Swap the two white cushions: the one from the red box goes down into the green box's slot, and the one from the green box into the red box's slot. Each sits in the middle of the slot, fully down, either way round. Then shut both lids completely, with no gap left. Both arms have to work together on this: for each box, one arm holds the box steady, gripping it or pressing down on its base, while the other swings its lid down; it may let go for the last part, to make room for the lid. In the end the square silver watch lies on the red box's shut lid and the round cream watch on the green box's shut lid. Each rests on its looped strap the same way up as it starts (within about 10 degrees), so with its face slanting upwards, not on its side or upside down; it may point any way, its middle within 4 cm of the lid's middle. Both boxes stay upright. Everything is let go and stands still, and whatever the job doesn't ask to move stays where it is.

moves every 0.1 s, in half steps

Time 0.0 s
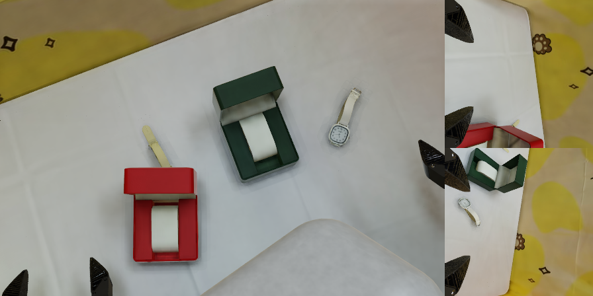C577 R574700306454560566582499557092e609657180 L438732260484557581598502518092e465661130

R477512501494500501493
R454526504489500502493
R412536510487500501482e535542567
R388550508481502502485e524570595
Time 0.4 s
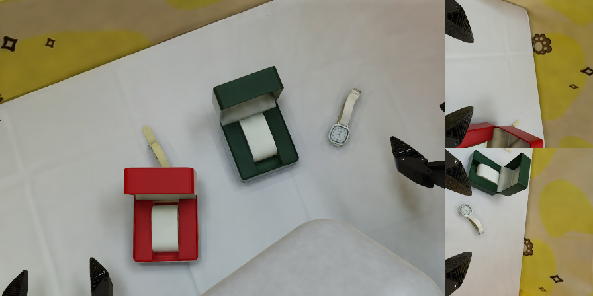C577 R563708306457567561584505554080e611664189 L438732260484557581598502518092e465661130

R370554505481504502480
R369550510488512499486
R361550509490514500485
R364558505491514496491e392576563
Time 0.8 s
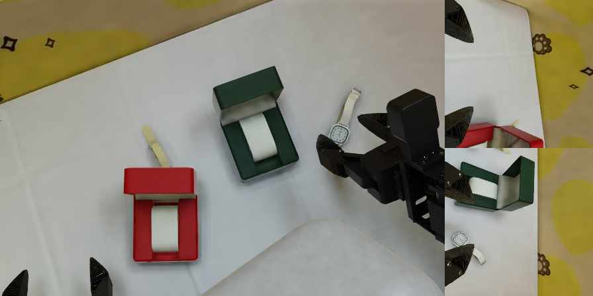C577 R540721308467575558590506543061e597683205 L438732260484557581598502518092e465661130

R369562502491508492493e406554557
R378570498490504488500
R406552500492504488500
R427536496493502492500
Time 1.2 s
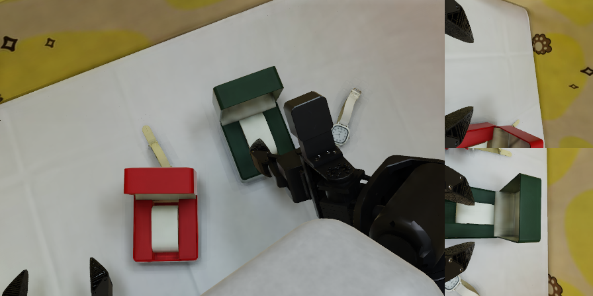C577 R520733308477580555592500538056e580691213 L438732260484557581598502518092e465661130

R465516501e488506520
R486504499e512502513
R503502505
R502502502
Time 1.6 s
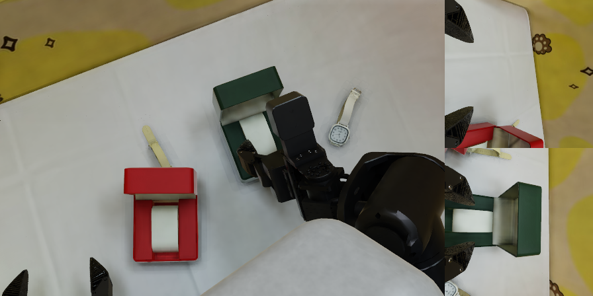C577 R517735308478581554592500538056e578692216 L438732260484557581598502518092e465661130

hold
hold
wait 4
R492516507491502496500
R483534515479506491500
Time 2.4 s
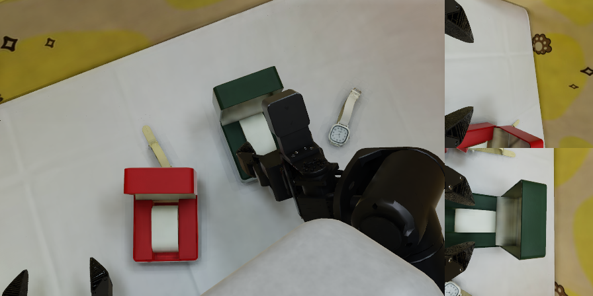C577 R516738308481584550593499537056e576692218 L438732260484557581598502518092e465661130

R483536521486506497500
R498540518
R502528500e540498523
R499516496e536498524
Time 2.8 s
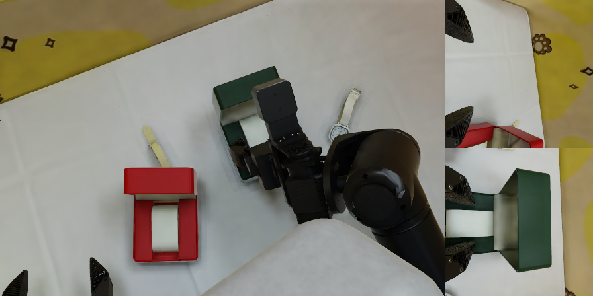C577 R515744310482586547594500535056e578693226 L438732260484557581598502518092e465661130

R500508500498498498467
R500500500498500498467
R496502499498500500474
R498500498500500500487
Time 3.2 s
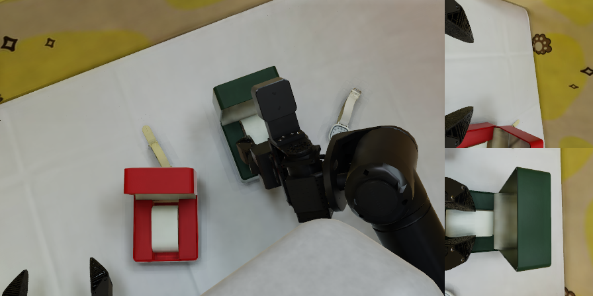C577 R515744310483587547594499535035e580693227 L438732260484557581598502518092e465661130

R499498496500500500488
R499500496500500500488
Re507500506
R500484498
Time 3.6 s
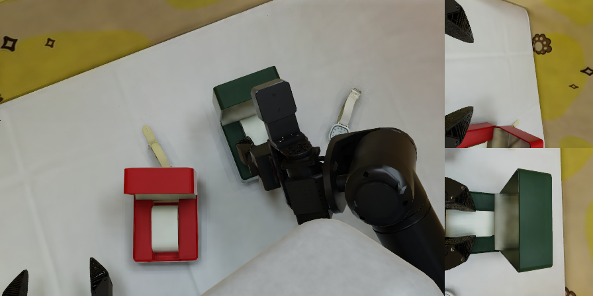C577 R516743309483587547594499535035e580693227 L438732260484557581598502518092e465661130

R500470500
R500454502
R501448496e486502507
R503448495e494502509
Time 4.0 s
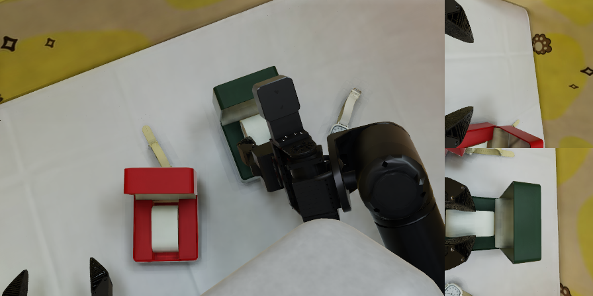C577 R516735308483587546594499535035e576693227 L438732260484557581598502518092e465661130

R505454495
R500472498
R497490503e501500504
R502498502e509500506
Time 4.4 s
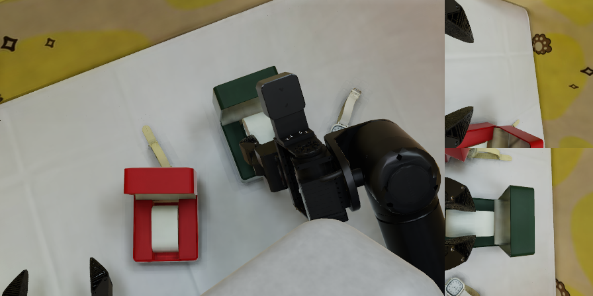C577 R516731307483587547594499535035e574693228 L438732260484557581598502518092e465661130

hold
hold
hold
R492494482495484497490
R485490464489470494490
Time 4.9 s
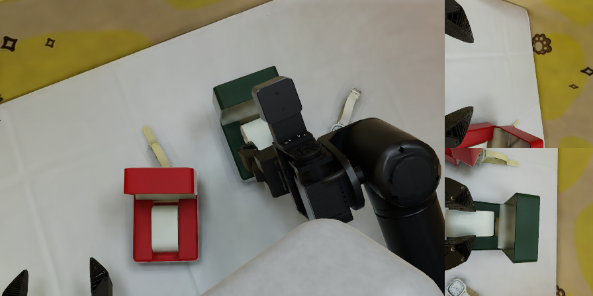C577 R514729304480588543591501541035e578692233 L438732260484557581598502518092e465661130

R483490455490464492490e694434683
R494498431490452479490e653410689
R482502420501466484490e569434617
R467500425514484493490
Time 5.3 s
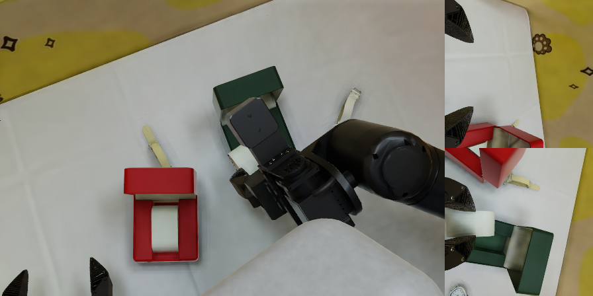C577 R510728292479591537581495559035e602680260 L438732260484557581598502518092e465661130

R458522419510480502490
R463540437506476510490e516490503
R474552451499478512490e526488495
R480556461498478510490
